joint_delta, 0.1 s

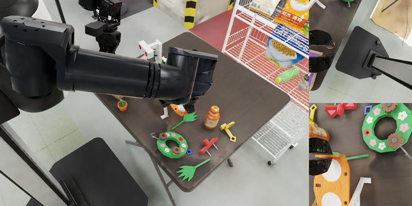R joints -76 -36 115 -71 41 -24 38, 494 -229 -56, 18 1 -98, 14 99 4, 6. L joints -83 44 -102 -120 6 12 -75, 267 56 126, -32 -13 -94, -43 90 2, 18. Camera -38 -644 820, 39 49 -78, 78 -63 0

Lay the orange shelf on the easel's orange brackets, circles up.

R508542488518482512522494 L500500500500500500500501
